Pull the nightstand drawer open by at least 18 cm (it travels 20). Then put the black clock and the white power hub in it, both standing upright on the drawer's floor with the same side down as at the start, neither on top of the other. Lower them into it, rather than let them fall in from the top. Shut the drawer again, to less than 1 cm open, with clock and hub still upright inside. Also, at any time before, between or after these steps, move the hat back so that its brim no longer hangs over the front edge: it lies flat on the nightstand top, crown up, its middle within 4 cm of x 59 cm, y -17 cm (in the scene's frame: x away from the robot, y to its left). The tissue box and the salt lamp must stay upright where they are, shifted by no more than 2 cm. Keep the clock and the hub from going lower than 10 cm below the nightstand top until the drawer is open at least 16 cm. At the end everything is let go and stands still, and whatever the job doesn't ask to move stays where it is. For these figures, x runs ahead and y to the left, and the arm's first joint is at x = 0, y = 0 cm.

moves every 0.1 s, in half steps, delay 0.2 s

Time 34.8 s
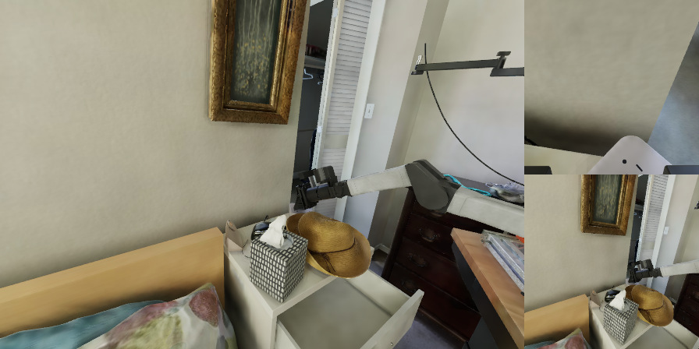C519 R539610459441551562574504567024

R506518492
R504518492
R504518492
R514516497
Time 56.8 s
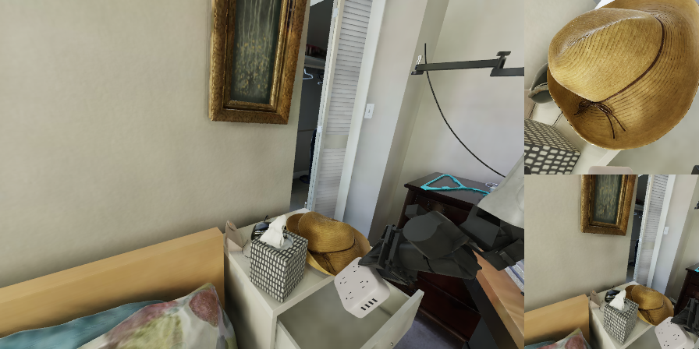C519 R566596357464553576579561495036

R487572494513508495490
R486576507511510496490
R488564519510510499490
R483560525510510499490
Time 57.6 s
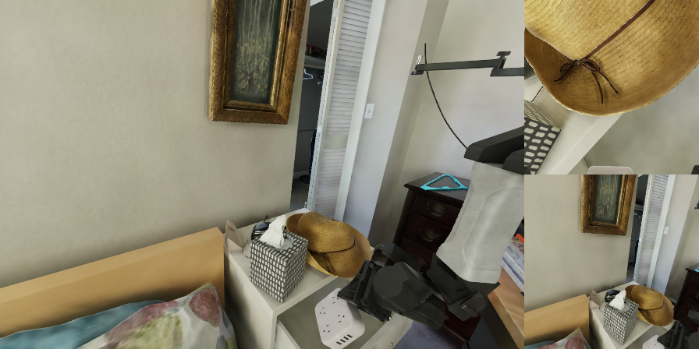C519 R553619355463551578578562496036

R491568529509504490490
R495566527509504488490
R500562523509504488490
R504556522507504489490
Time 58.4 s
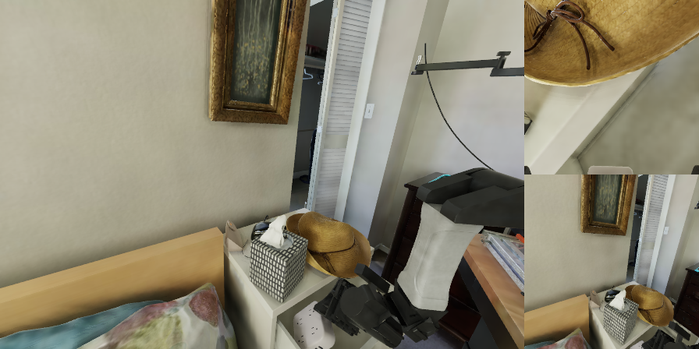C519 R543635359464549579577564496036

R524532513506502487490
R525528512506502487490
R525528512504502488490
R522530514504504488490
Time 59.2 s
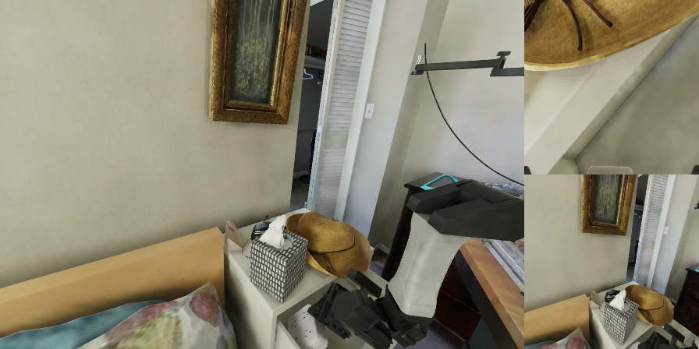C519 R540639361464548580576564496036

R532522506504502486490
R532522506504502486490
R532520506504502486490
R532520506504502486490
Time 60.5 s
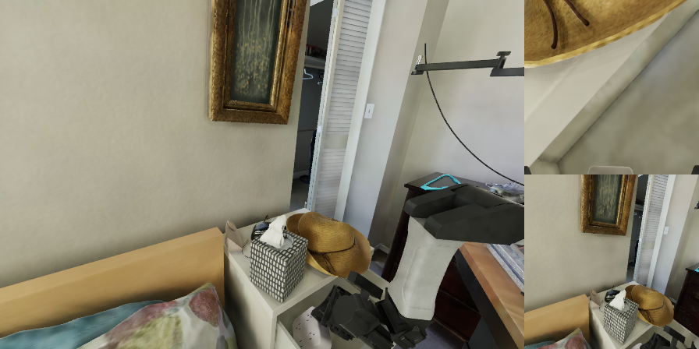C519 R544642362467549581580559497036

R502506499497504499490
R502508499497504499516
R500508500497506499516
R502516499494508496521
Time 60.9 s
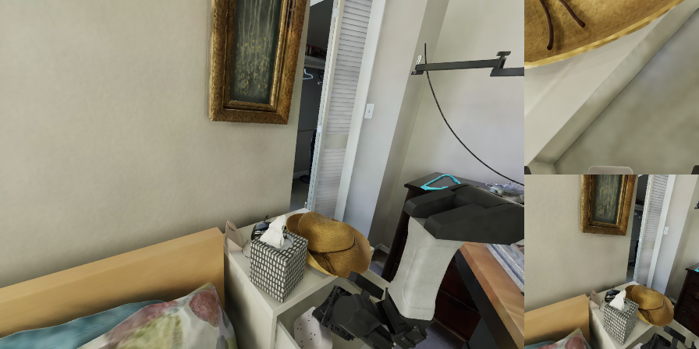C519 R545643362468549581581559496036

R506524498490508491506
R511534496487508488506
R517540494486508486506
R523546492486508484508
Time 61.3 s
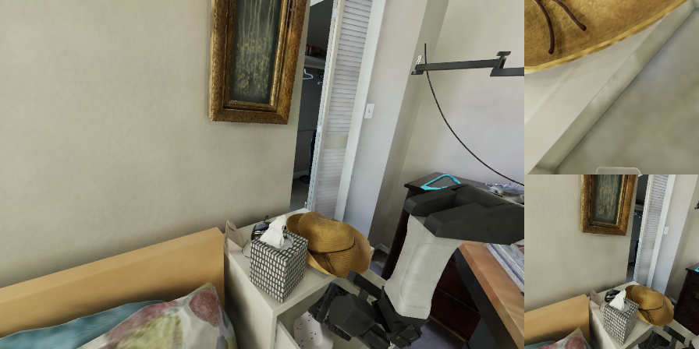C519 R544643363472549582581558492057

R526550491485508482505
R529552492483508481508
R527550493483508481505
R533540497484506484500
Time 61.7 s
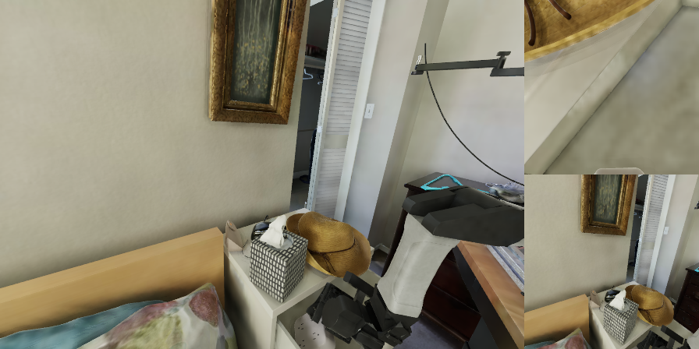C519 R545646364479553582583554486066

R540534499486504490500
R543510496486500490500
R541490490486498490500
R521436476484494491500
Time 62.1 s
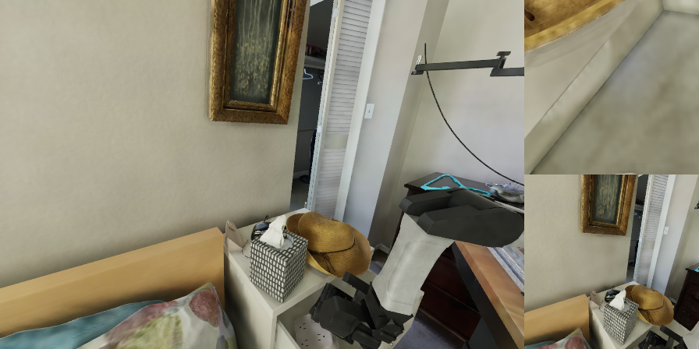C519 R551650366486556582586548481070

R492380465485492493500
R487346458487488488500
R499344454489486481500
R530364447491482467500
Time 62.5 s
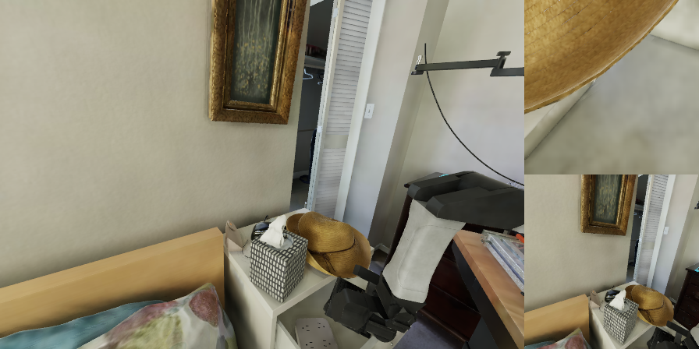C519 R556636365490559580589542480070

R560386447490480453500
R563412486495482443495
R552422528498484439495
R535446545498486446500
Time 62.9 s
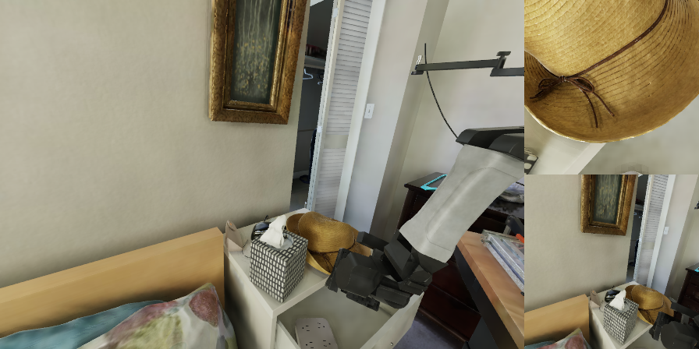C519 R556613360490560579593533487068

R524460549499490456500
R516468539499492466500
R508474523497490473500
R503478516496492478500
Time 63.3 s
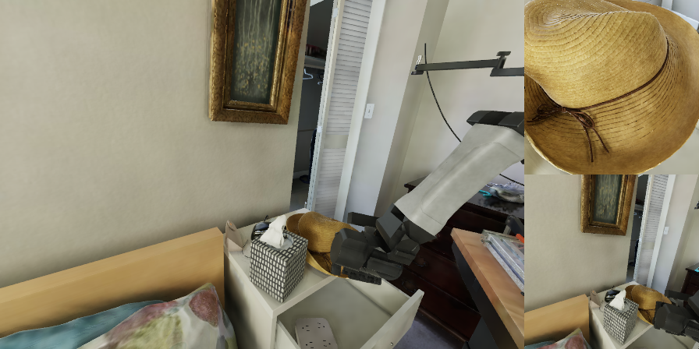C519 R560607369500560580598515489064

R501482510496492482500
R502486512497494484500
R504490511497494486500
R503490509495494487500
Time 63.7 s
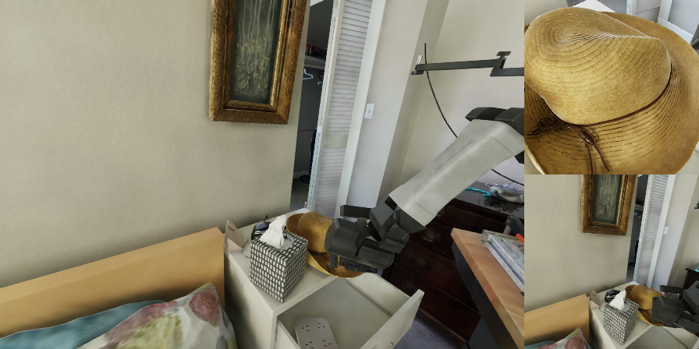C519 R559604372502559581599508492064

R501492510495496487500
R500492506496496489500
R501496502495496491500
R504502494495496491500
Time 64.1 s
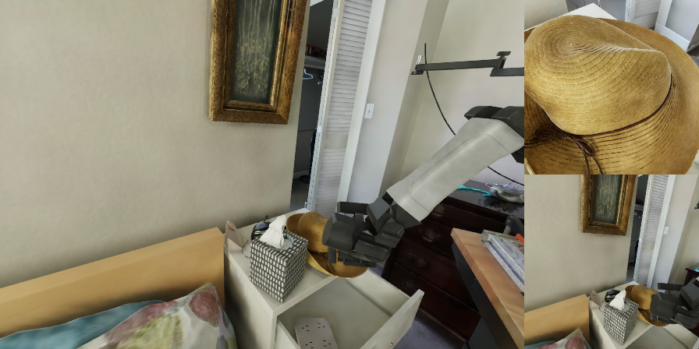C519 R559602375503558581600506492064

R506506492495496491500
R506506492495496491500
R506506492495496491500
R504504492494498494500
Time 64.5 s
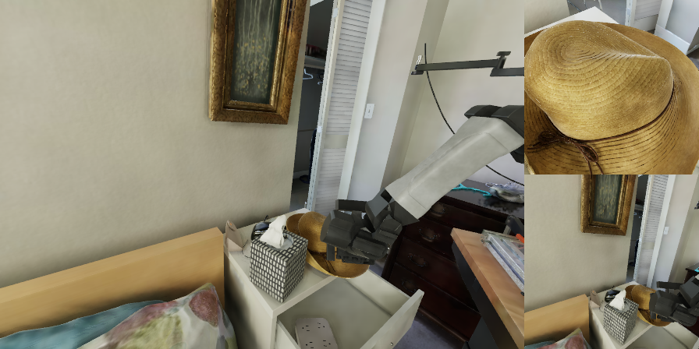C519 R559602375503558581600504493064

R502504493494498496500
R500506494
R500508494
R498508494
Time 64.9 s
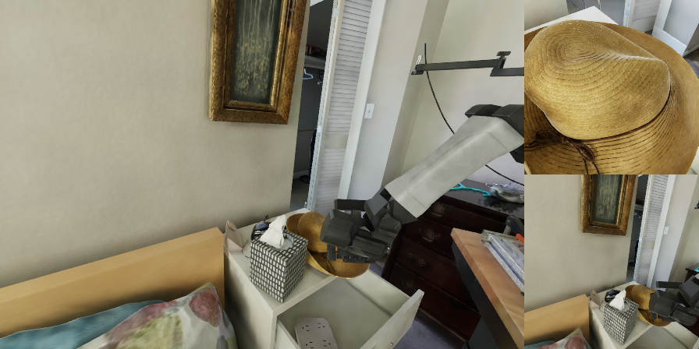C519 R559602375505559581600501493064

R499506496
R499504496
R499504498
hold
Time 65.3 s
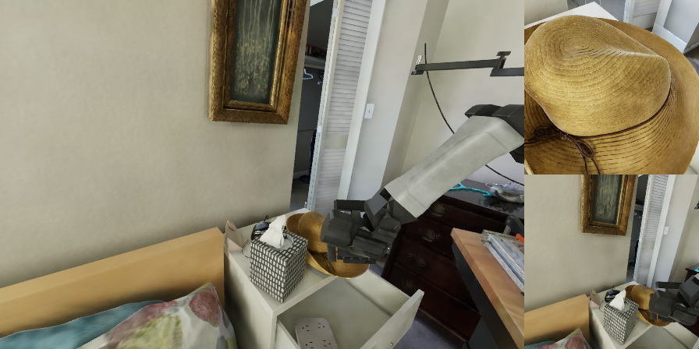C519 R559602375504560580600501494064

hold
hold
hold
hold
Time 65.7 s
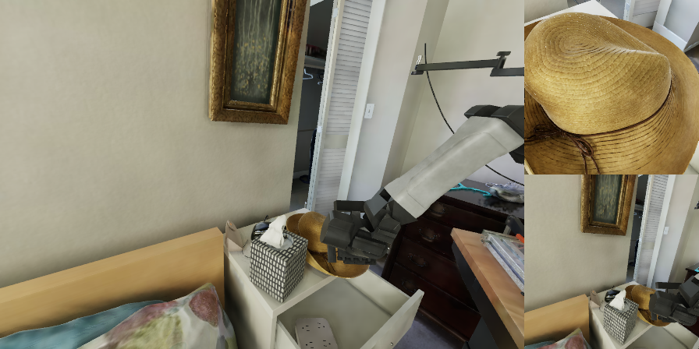C519 R559603374505560580600501494064

R502510529
R505522556
R507532576
R509526581
R504514577
R497502577501494502500
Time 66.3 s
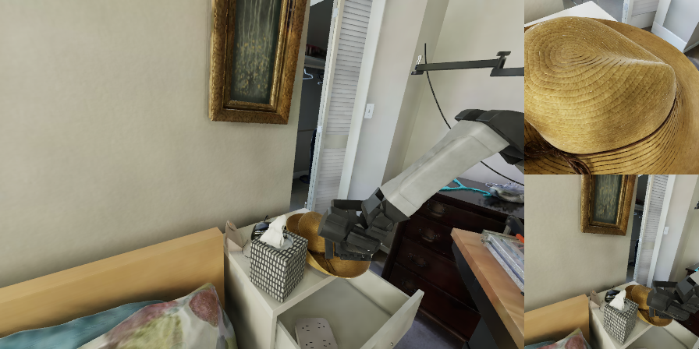C519 R561607384506561579600500492064

R492498581501494504500
R494496591503494503500
R495494599503496503500
R492494575
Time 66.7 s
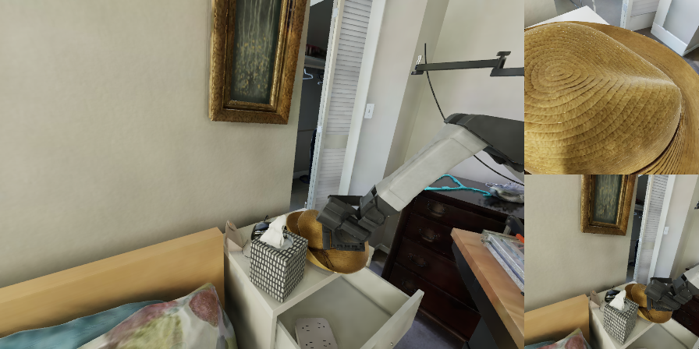C519 R562608396506561579600500493064

R490492574503496503500
R490492575503494503500
R491494560
R498494573
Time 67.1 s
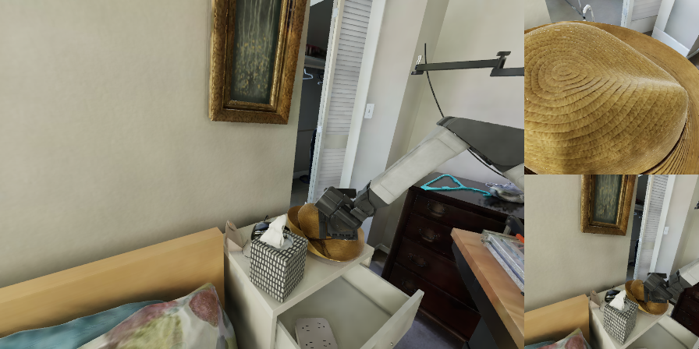C519 R562608407505561579600500494064

R501494580
R498494566
R500494572
R504496577
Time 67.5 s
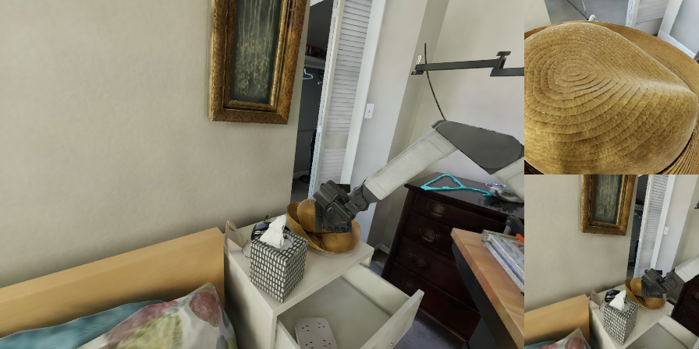C519 R562608418504561579600501494064

R498496562
R501470508
R498446452
R485440427504486499493
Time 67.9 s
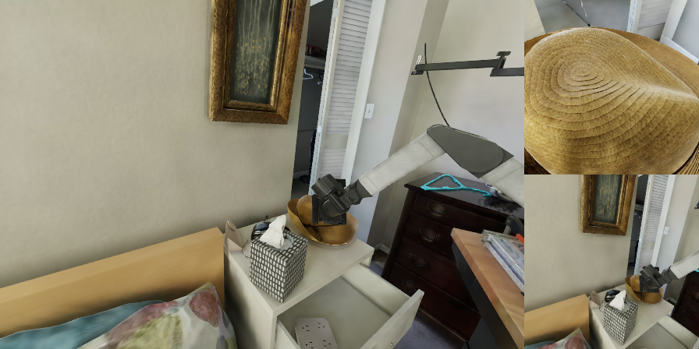C519 R563608428504561579600502493064

R467426425510472503493
R452424443518464509488
R447428459519458512500
R441434465522454514487
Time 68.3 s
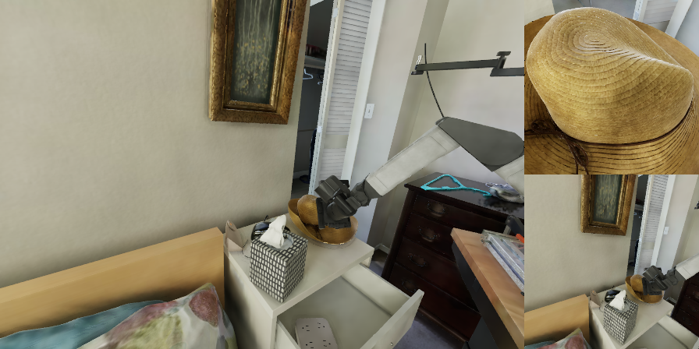C519 R561605414497562579600498505054

R439436466522452514500
R436432467522450515487
R427428462522448515500
R415428470521446518489
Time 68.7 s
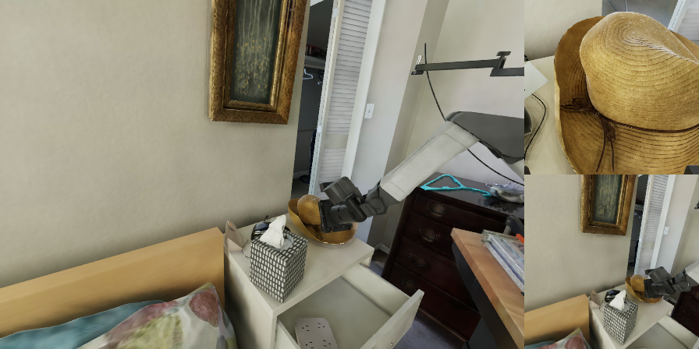C519 R556603407479558579596498527039

R411432481521448518500
R407438494519450519492
R413448501517456517500
R421460504514460514500
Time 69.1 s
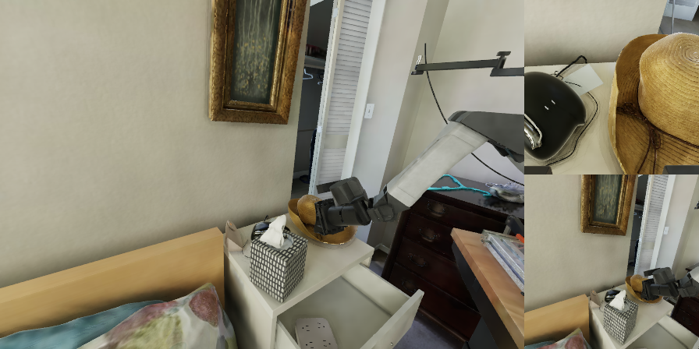C519 R545598402456551574587501550026

R443472505510472511500
R455484503509478507500
R465492502508482504500
R463492504506482504500
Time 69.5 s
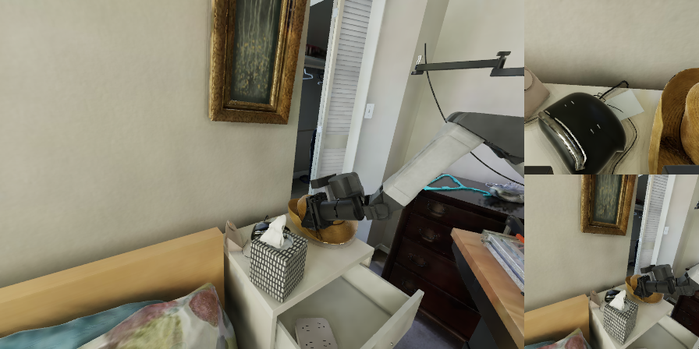C519 R535594402442546568577503564023

R468488505506484504500
R470486506506486506500
R474486509506488506500
R476490510506490506500
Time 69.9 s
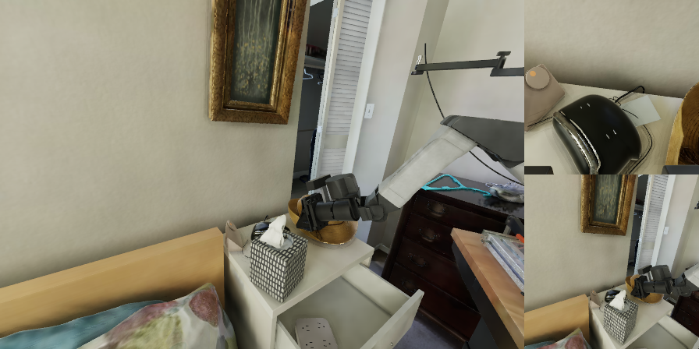C519 R530594401436544563571503570023

R479490512506490504500
R485490512506494504500
R491488510504496505500
R495488510
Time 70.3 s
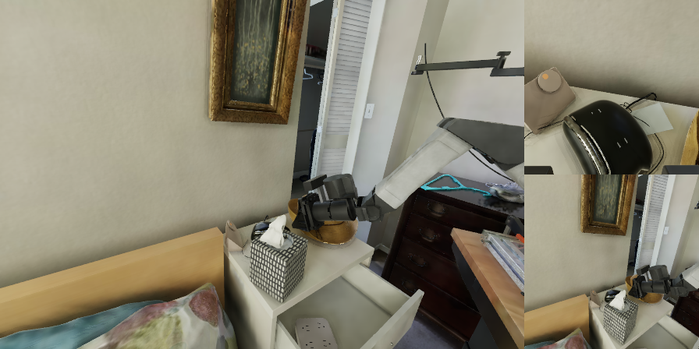C519 R527594401433543560568503574023

R497488510
R498490511
R498490511
R497490510
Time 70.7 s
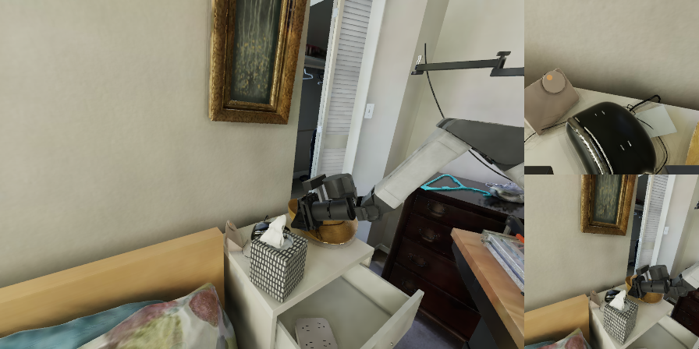C519 R527594401432543559567503574023

R498492507
R499496503
hold
hold
